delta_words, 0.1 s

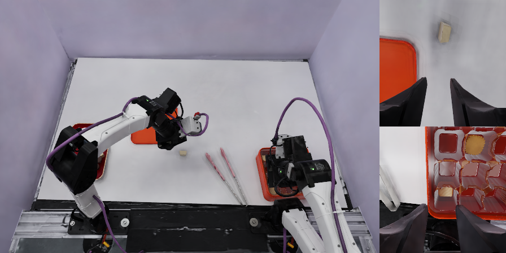R 285 854 304, -5 92 40, 100 1 9, 35. L -72 858 446, 37 93 5, 12 0 -99, 30. Camera 951, 0 86 52, 100 0 0

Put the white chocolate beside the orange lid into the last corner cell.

R left 53 up 23 away 17 tipnear 2 ccw 13 open 9 L left 84 up 4 away 8 ccw 29 close 1
